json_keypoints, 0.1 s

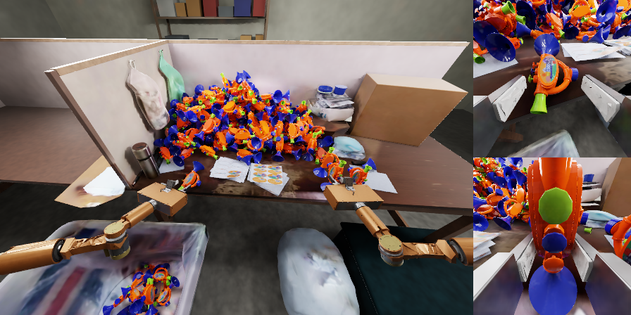R 856 -416 93, 99 1 -15, 1 -100 1, 29. L 850 235 54, 86 -37 -36, -39 -92 1, 59. Base. Camera 401 -1 601, 76 0 -65, 0 -100 0
{"right": {"points": [737.6, -417.9, 110.9, 855.9, -391.6, 92.8, 856.6, -441.0, 93.1]}, "left": {"points": [747.2, 278.6, 96.5, 835.0, 198.2, 54.1, 865.7, 270.9, 53.4]}, "base": [0.0, 0.0, 0.000]}

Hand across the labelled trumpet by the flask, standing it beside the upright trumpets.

{"right": {"points": [737.7, -417.5, 110.9, 856.2, -406.0, 92.9, 856.5, -426.0, 93.0]}, "left": {"points": [742.2, 298.6, 81.0, 828.0, 217.7, 35.8, 859.6, 289.1, 35.7]}, "base": [0.0, 0.0, 0.001]}
